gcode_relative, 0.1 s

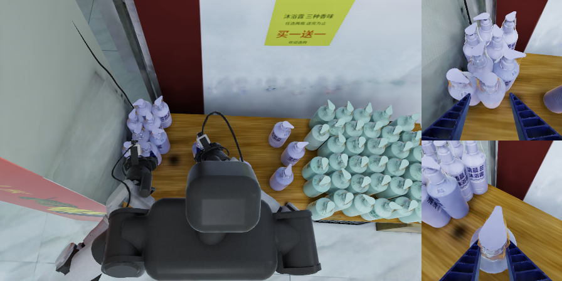R 398 37 200, 65 42 -63, 54 -84 0, 34. L 348 272 259, 78 7 -62, 9 -100 0, 60. Camera -40 3 1474, 34 -1 -94, -1 -100 0

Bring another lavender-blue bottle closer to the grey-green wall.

T1 G91 G1 X0.1 Y3.5 Z0.3 A0.1 B0.0 C0.2 S0.0
T2 G91 G1 X-0.1 Y-0.2 Z0.4 A0.0 B0.0 C0.0 S60.5
